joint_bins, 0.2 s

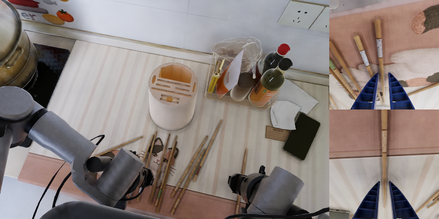R joints -30 -79 54 -130 135 -66 -22, 293 -284 22, 21 -1 -98, 5 100 0, 18. L joints -77 39 -96 -125 -133 -76 -16, 255 53 13, 21 -2 -98, 12 99 0, 19. Camera 143 -61 875, 37 8 -93, 21 -98 0

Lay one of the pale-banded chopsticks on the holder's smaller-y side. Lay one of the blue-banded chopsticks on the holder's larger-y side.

129 129 129 130 130 129 128 44 128 128 128 128 128 128 128 42
